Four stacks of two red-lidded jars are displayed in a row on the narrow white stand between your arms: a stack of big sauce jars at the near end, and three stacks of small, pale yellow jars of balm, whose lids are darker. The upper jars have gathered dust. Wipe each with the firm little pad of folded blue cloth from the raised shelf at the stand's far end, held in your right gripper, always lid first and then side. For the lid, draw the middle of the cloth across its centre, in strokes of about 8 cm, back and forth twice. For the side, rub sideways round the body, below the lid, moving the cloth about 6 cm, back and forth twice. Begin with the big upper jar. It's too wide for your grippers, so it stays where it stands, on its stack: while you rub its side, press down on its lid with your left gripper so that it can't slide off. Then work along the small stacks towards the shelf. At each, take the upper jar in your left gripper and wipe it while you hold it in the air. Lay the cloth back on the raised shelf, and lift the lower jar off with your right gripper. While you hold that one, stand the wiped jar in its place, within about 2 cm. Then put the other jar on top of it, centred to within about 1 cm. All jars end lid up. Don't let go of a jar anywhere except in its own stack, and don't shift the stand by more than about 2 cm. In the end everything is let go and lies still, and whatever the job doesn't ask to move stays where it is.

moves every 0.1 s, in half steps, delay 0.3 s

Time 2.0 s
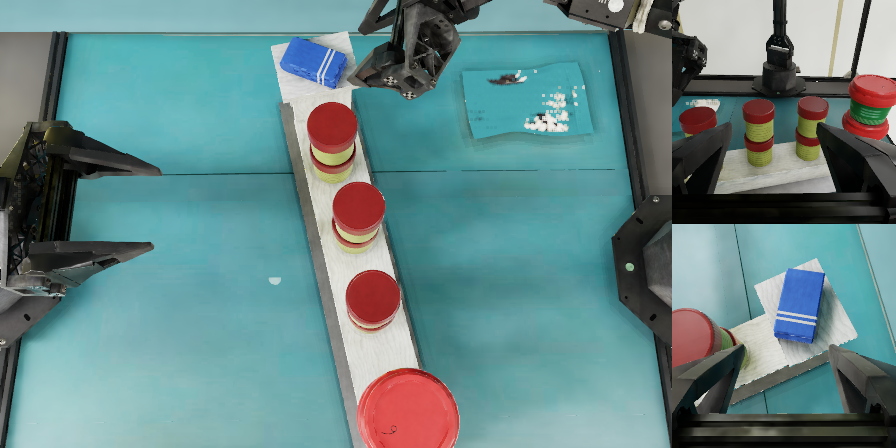C573 R505647343432573507516505599065 L458624290600502499499499400065

R493468498502500506500
R494468499501500507500
R494468499502500509500
R493468498502500509500
R494468499504500507500
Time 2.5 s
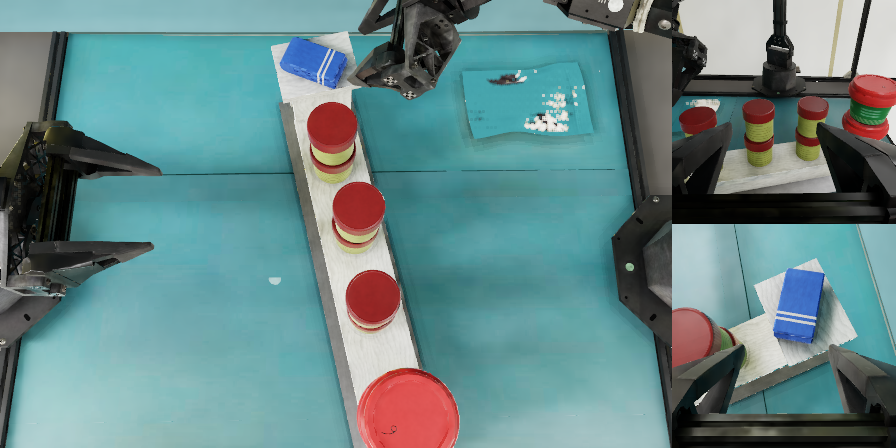C573 R505647343432573507516505599065 L458624290600502499499499400065

R494470499502500506500
R494470499502500506500
R496470501501502507500
R494468499502500509500
R494468499502500509500
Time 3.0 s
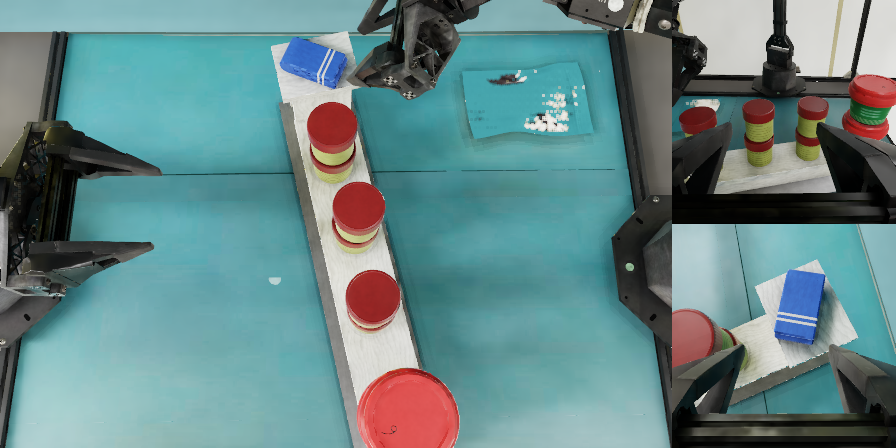C573 R505647343432573507516505599065 L458624290600502499499499400065

R494468499504502507500
R496468501502502506500
R494468499502500506500
R495468497501500507500
